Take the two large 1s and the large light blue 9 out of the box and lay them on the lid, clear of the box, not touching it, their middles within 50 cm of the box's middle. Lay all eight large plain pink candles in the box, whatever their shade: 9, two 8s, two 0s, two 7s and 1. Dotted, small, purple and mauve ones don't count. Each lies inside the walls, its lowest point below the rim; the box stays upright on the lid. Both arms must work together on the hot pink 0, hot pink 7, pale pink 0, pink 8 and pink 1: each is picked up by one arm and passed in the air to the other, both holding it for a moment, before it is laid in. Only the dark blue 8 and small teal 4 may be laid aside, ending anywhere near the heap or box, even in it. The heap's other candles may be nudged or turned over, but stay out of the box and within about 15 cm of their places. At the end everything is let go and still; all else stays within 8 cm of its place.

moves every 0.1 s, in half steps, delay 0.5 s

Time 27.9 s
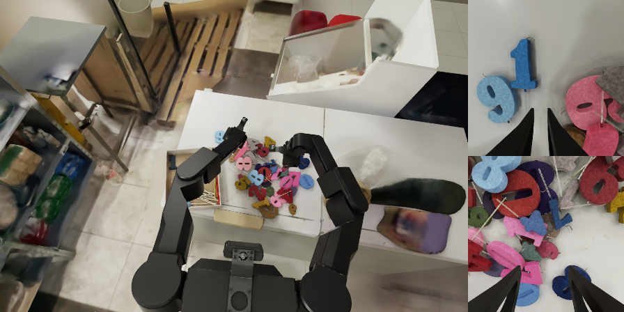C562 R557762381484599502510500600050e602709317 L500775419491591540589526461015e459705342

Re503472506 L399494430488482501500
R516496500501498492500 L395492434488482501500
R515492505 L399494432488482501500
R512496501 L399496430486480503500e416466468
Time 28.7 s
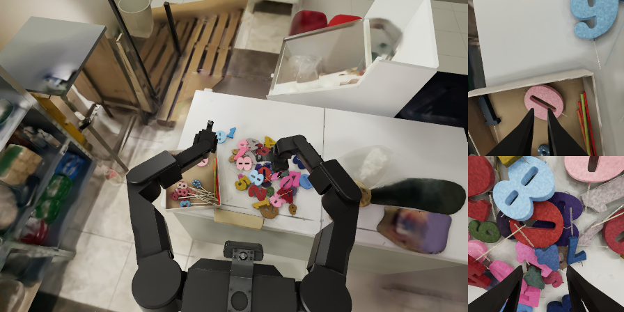C562 R548768377491600499491501600048e596703323 L463764398480596522596523485015e420701337

R506496501 L421548457492488503500e459498472
L443578473494494503500e485514485
L463564490497498506500
R498504498 L471546495496496502500
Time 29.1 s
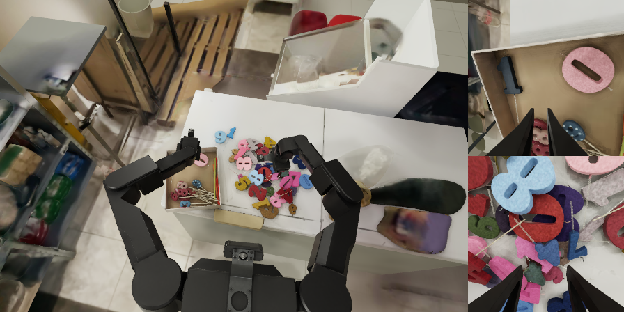C562 R549768377490600499491501600048e596703322 L445764385477597510597523497015e406697331

L480520500
L486506499
L488500499
L488500499
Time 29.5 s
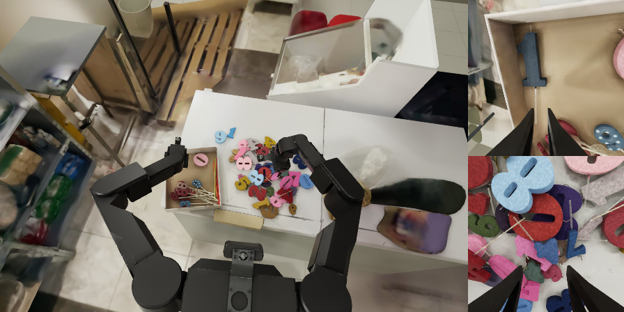C562 R550767378492600499491500600048e596701323 L433773379477597505597523502015e399697325

L490500499
L490500501
L492500501
L494500501
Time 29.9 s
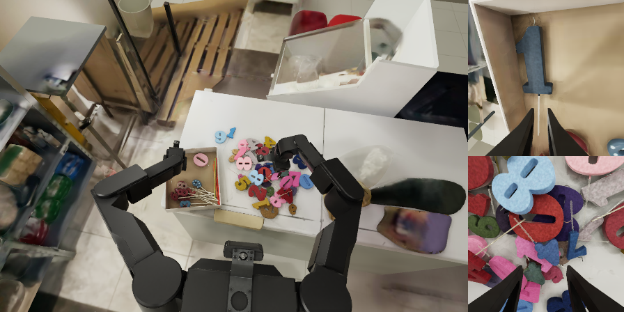C562 R549768377491600499491500600048e596701323 L431777378476597504597524502015e399699325

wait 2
R498506502498500496500 L496506500
R496516504493500493500 L492514499
R493530507491500489500 L490522497498502500500
R485542510490500485500 L491526495
R487538507493500489500 L492522499
R494532503495500494500 L494518499e507498505
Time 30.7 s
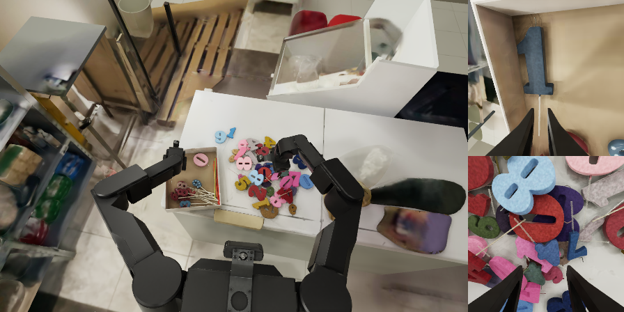C562 R549768377492600499491500600048e596701323 L431777378476597504597524502015e399699325

R500524500 L496512498e505492506
R498526496 L494504499
R492520497 L494502499
R490512497e488498505 L496504498
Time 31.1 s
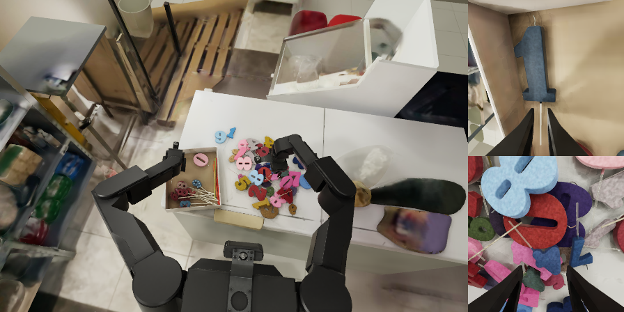C562 R549773378499600494490506599048e590701326 L429781378476597504597524501015e399700325

R486506501 L496504498500500502495
R494506499 L494504499500500502495
R490498505500500500495 L494504499500500502495
R490498505500500500495
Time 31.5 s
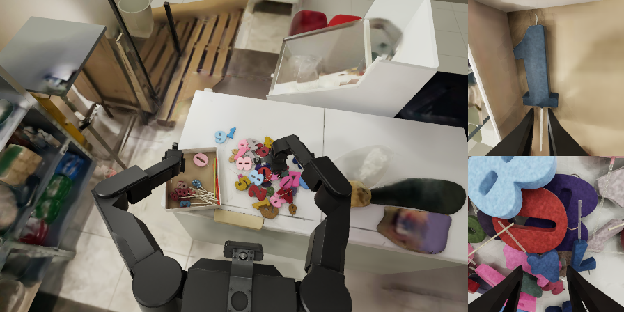C562 R550777378501600494490506599048e588702327 L429782378477597504597523501015e399700325

R490498505500500502490 L498502498500500502495
R496498502500500502490 L498502498500500502495
R502500502500502500490
R502500500500502500490
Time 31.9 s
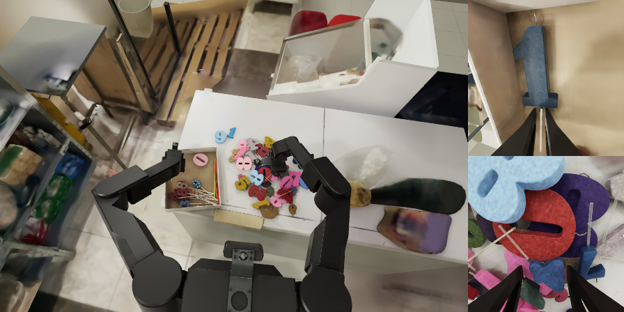C562 R550779377501600492490508599047e587703327 L428782378476597504597524501009e399700325

R504496504500500500490
R509492509500500500495 L500502498500500500505
R515484515500500500495 L500490498e500482504
R516478517502500500495e495470507 L502478500e498474504
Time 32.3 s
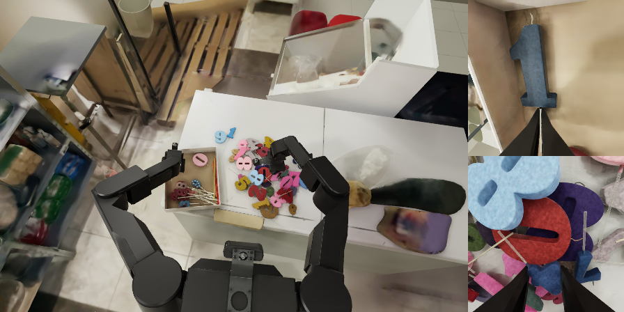C562 R548778378501600492490508599033e586703327 L428783378476597504597524502001e399700325

R514462517502502500505e499460506 L502446500
R519448514 L511416505
R519456510 L509414511506504495500
R519472506 L501434508
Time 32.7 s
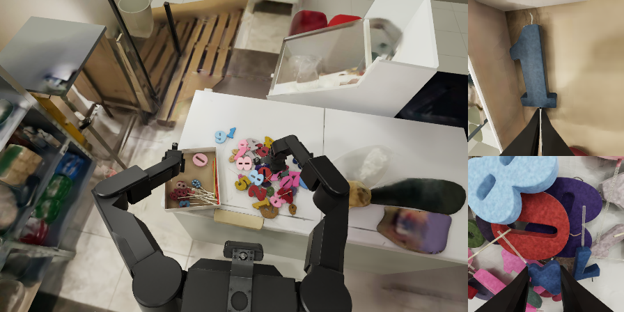C562 R550778378500600492490508599032e586701328 L428783378476597504597524502001e399699325

R518492498 L500468500
R518500498 L502484500
R516502496 L502486502
R514504497 L502486502
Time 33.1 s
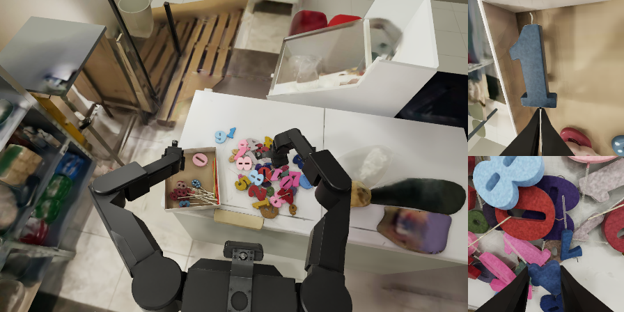C562 R550769382499600493490507599032e585695329 L429774378475597503597525501001e399694326

R514502497 L500486504
R512502497 L500486504
R510502497 L500490504
L502494502
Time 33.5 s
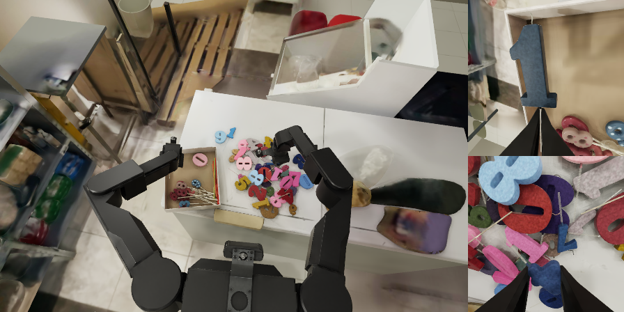C562 R551767382500600493489507599032e585693329 L429770378475597503597525501001e397690325

L502496502
hold
hold
hold
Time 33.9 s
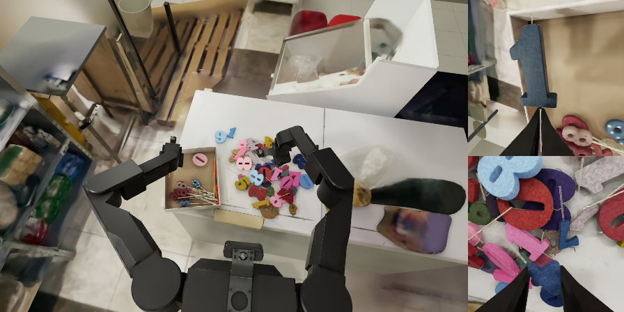C562 R552767382500600493490507599032e586693329 L429769378475597504597525501001e397690325

hold
R501502506500506502500 L514498499
R503502512503512506500 L528496495498500500500
R507502525508528515500 L569494489494504501500
R514502537510540523500 L601492486494506501500
R520504542511550529500 L643492484492514499500e592484561
R520512544511556531500 L654494477490514499500e607480564
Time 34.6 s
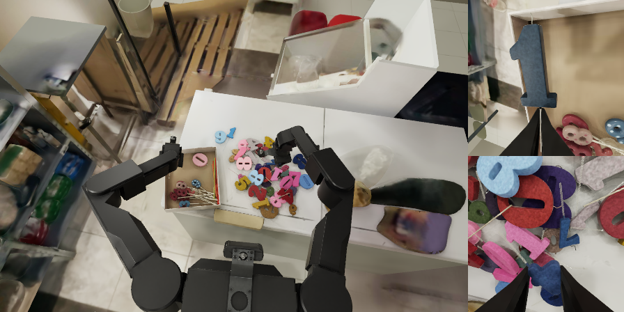C562 R553767382500600493491507599032e587693329 L429768378475597504597525501001e397690325

R519516546511554533500 L643490478492512503500
R516518545511554533500 L640492476490510501500
R514538541509548527500 L640498470488510501500
R513558529508538523500 L638494474490510501500
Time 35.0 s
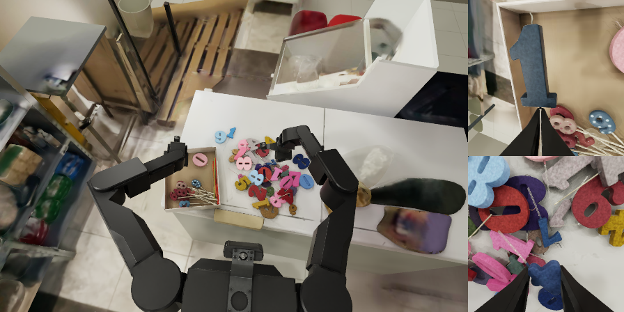C562 R553765389488599501511500599032e590694327 L438766376476597500597524504001e402689329

R507560513503522512500 L635502479490508501500e628484532
R502552500498506504500 L629510481490506503500e633488523
R496532502 L594544493499506506500
R488528503 L566578494498502502500
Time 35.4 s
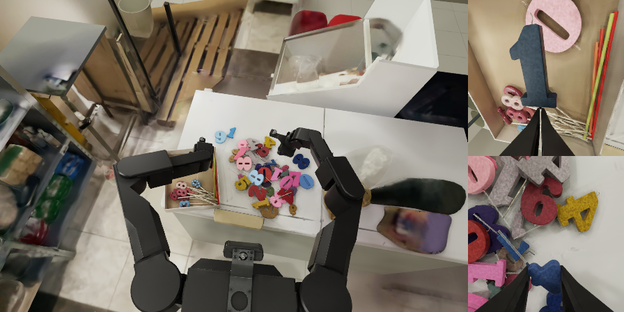C562 R556767399469593518548498588032e596700323 L464763372476597496597524497001e421686339

R486518499 L525586490494498503500
R490516497 L509570491496496502500e532534499
R490512497 L504538504e524506500
R490512497 L508524501
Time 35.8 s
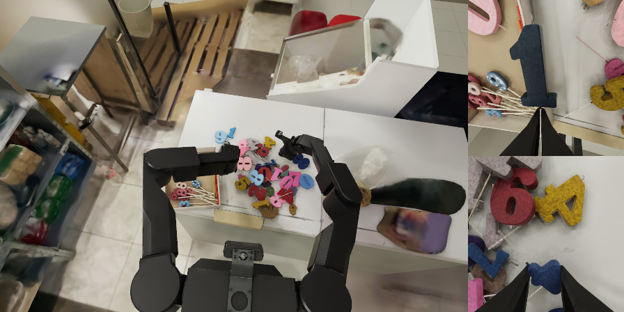C562 R560776402465590526560500580032e596705322 L489763367476597491597523490001e442686344

R492510497498500500514 L512514501
R490510497498500500510 L512512495
R490500497498500500506 L510510495
R492486499 L511510493
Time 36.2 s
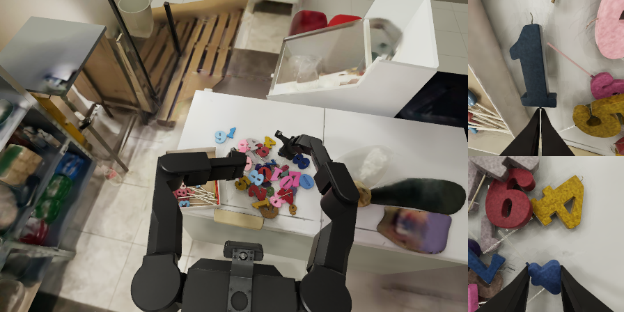C562 R559778402464590526560500580032e595706323 L493776366476596488597523492001e449693345

R496456498500498500500 L511510493498502502515e522494502
R496430498 L511510493498502502515e522492502
R517416472504480500540 L508494497500504502511
R539406448503466494540 L505478506
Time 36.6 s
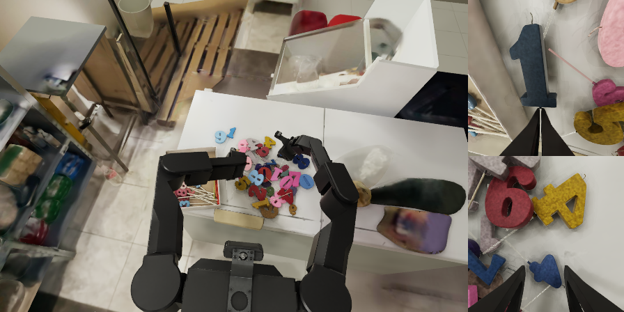C562 R559779402465590525560501580042e594706323 L493777367475596489597524492001e451693345

R557432426501458490533e580474452 L503456506502500498540
R556460412501452488513e572484451 L502440502502498498540
R549480407499452490500 L530432517515498490540
R554490396497450486500 L555434533528496483539
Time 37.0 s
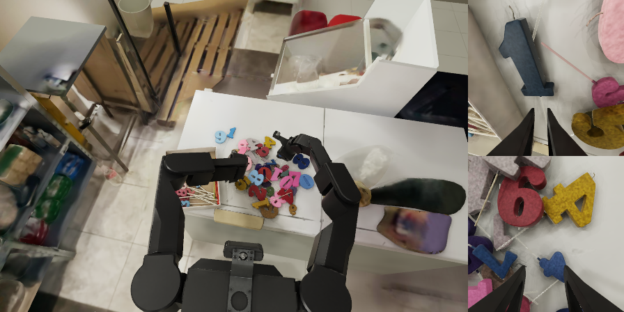C562 R558775399466592521557503582048e597705321 L494779365474596488596525491014e453693345

R544516415497460486500 L581460544540494476527
R526532435499468490500 L596484553546494475512
R500538460498482498500 L588528534530496479500
R486528483500494502500 L565560524519496484500
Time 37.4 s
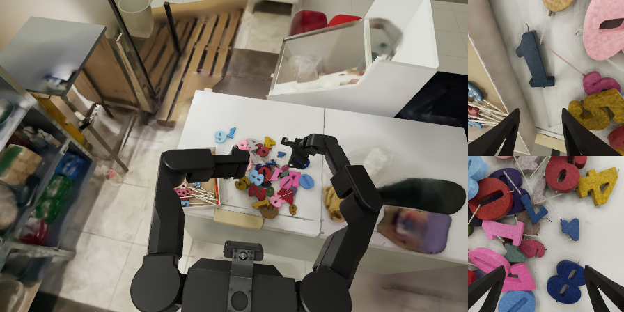C562 R568763384468594510530500595087e610700314 L496770369475596493597525492053e453688345

R496506500 L520554520507492491500
R494494503 L501542510498494496500
R494492503 L500520504
R494492501 L504508500
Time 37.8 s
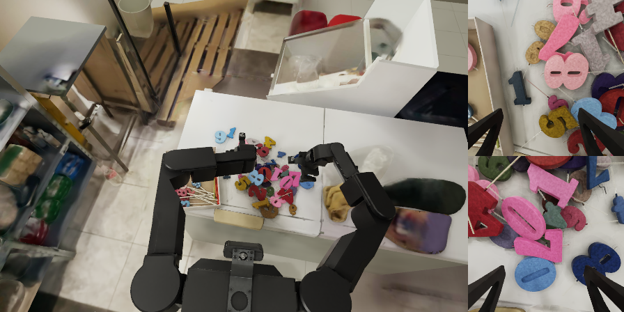C562 R575768369475597500504501600087e617700308 L509762381487596523599512502085e454690345

R494494501 L506506495
R494494501 L507506493
R498496500e502490502 L507506493
L507506493
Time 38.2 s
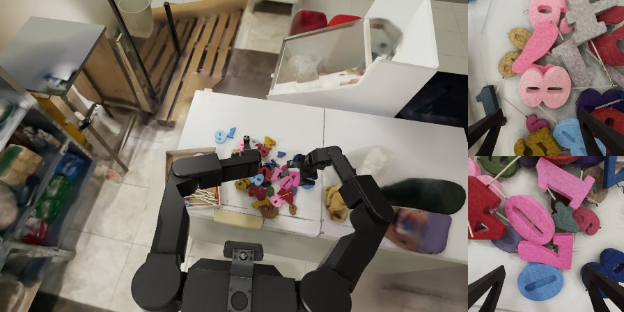C562 R575771368475597499503502600087e617702307 L513770384491595529600508505085e458700344

R506500497 L505506493
R506492503 L503506494
R504492504
R504496502
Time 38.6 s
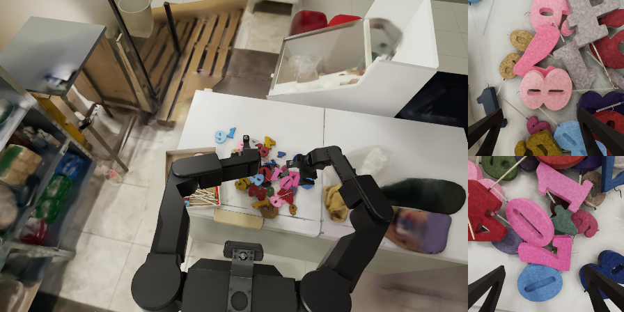C562 R574771368474597500503501600087e617702307 L513770385491595529600508505085e458700344

hold
hold
hold
hold
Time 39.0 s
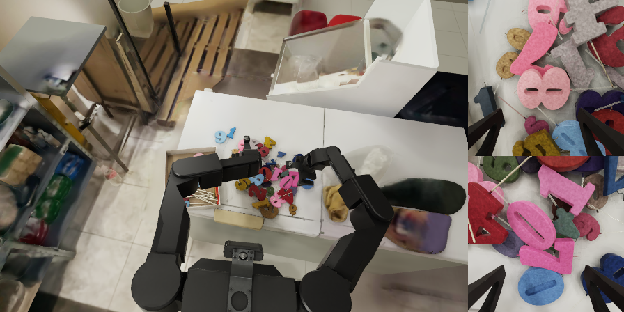C562 R574771367474597499502501600087e617702307 L514771384492595529600507505085e458701344

hold
R498508502 L500508502
R498516502 L500516504
R492532501 L499532506
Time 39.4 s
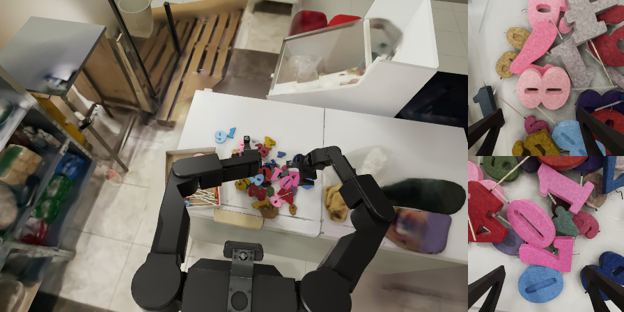C562 R574771367474597499502501600087e617702307 L514771384492595529600507505085e458701344

R488542501498498502500 L499540510
R480544498 L497534510
R480536500 L495522511
R484524504e487504511 L495512513
R488522501e489500509 L495512511
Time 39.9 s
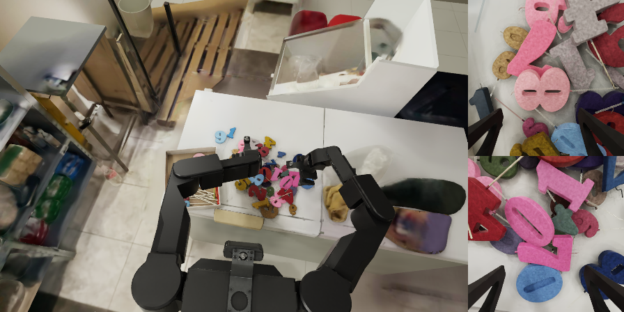C562 R575772368476597501502500600087e617702307 L514773385492596528600507504085e459702343

R494520497 L497508506
R492506505 L498502504
R492504505 L498498504
R492504505 L498496504
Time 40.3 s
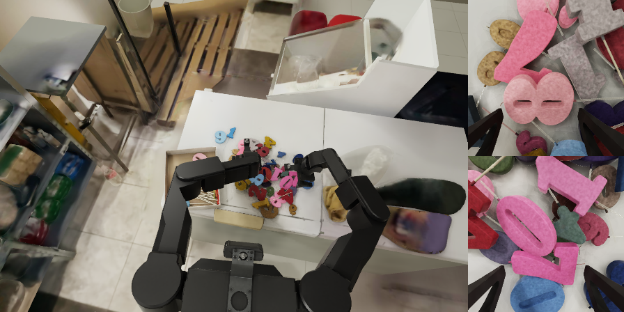C562 R573778368474597500501500600087e615705308 L514780385492596527600507505085e460706342

R492504505500500500495 L500500502502498500495
R494504503500500500495 L500500502502498500495
R498502502500500500490 L500502500500500500490
R500502500500500500490 L498502500500500500490
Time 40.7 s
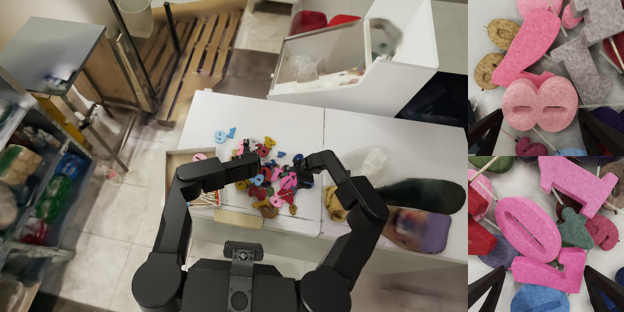C562 R573780367474597499501501600087e615705308 L514781386492596528600507505085e461707342

R498502500500500500490 L498500502500500500490
R498502498500500500490 L498500500500500500490
R498492498500500500495 L496492502500500500495
R498482498500500500495 L496482500500500500495
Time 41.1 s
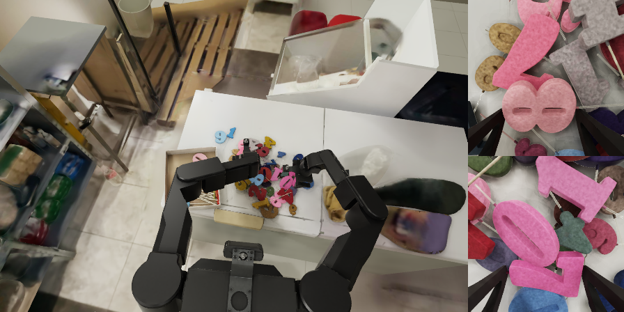C562 R572780368474597499501501600080e614705309 L514781387492596529600507506079e461707342

R498460500500500502495 L498458502500500500495
R502440502502500500505 L498436504502500500505
R506440501 L501434508
R512458499 L502452502
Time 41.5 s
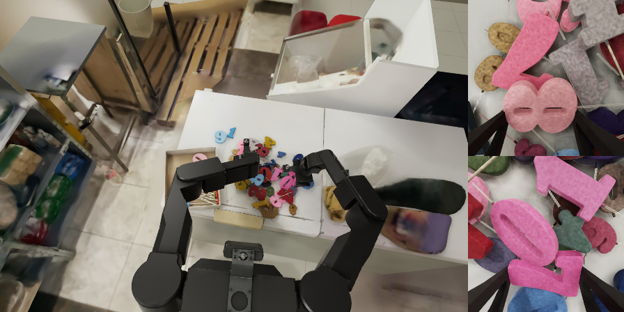C562 R573780368475597499501501600072e614705309 L514781386492596529600507505071e461707342

R509484493e510476497 L496480498
R507494493e506484497 L492492499
R509494493 L490492503
R510494495 L490492503
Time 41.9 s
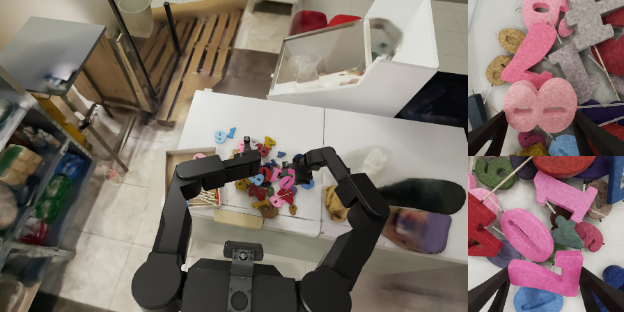C562 R571773368474597499502502600072e614702310 L515774387492595529600507506071e461703343

R508494495 L488492503
R508494495 L490492503
R506496497 L488496505
L490500503
